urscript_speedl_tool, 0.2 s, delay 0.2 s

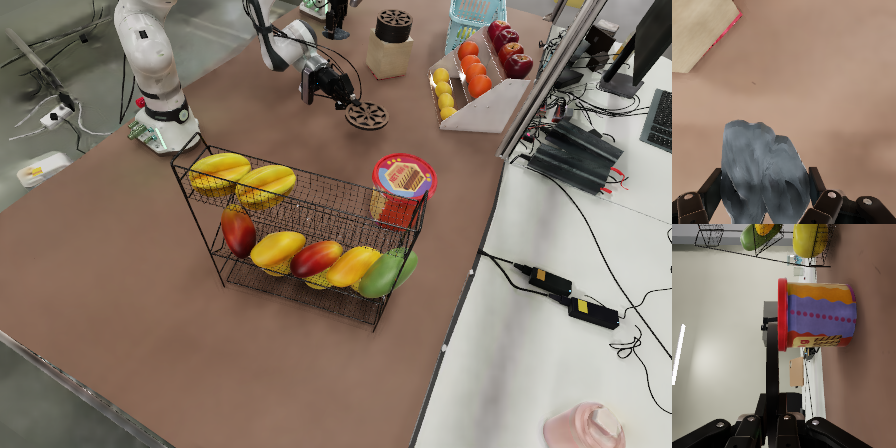R 109 706 964, 61 3 -79, -4 100 1, 10. L 43 703 1390, -1 100 1, -40 0 -92, 75. Camera 871, 5 81 58, 100 -6 0

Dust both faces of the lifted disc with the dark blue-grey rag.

speedl(in_tool([-0.044, 0.023, -0.133, 0.02, -0.24, 0.02]), a=5) # right
rq_move(255) # right
speedl(in_tool([0.045, 0.056, -0.007, 0.00, 0.00, 0.00]), a=5) # left
rq_move(152) # left
